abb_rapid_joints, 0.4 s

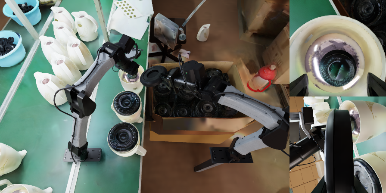R joints 53 87 83 -22 1 91, 289 -24 330, 56 70 -44, -27 -35 -90, 23. L joints -33 124 133 -77 0 0, 416 137 227, 32 -21 -92, -53 -85 0, 68. Camera -162 43 950, 49 2 -87, 0 -100 -2
T_ROB_R: MoveAbsJ [52.9,87.2,82.8,-21.8,1.2,90.5], vmax, fine, tool0;
T_ROB_R: g_MoveTo 23.2;
T_ROB_L: MoveAbsJ [-32.5,123.7,132.8,-76.5,-0.1,-0.1], vmax, fine, tool0;
T_ROB_L: g_MoveTo 68.4;

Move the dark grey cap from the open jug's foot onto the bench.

T_ROB_R: g_MoveTo 12.4;
T_ROB_L: MoveAbsJ [-32.6,122.8,123.5,-70.1,-0.3,-0.1], vmax, fine, tool0;
T_ROB_L: g_MoveTo 68.0;
